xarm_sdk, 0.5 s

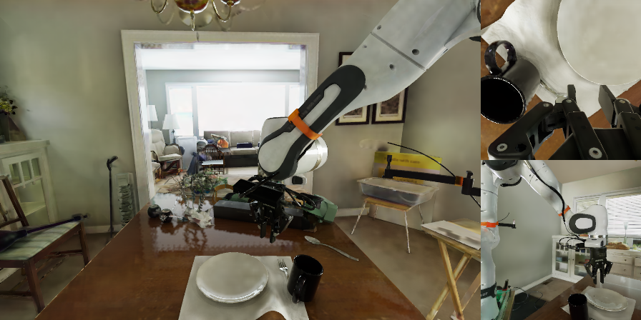R 516 -83 161, 6 1 -100, 100 -5 6, 32. Camera 197 445 514, 61 -77 -20, -78 -62 -1
arm.set_servo_cartesian([515.7, -82.5, 160.7, 176.4, -0.9, 87.1])
arm.set_gripper_position(308)

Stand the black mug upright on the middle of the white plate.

arm.set_servo_cartesian([427.4, -104.8, 130.2, 168.3, -2.9, 97.6])
arm.set_gripper_position(424)
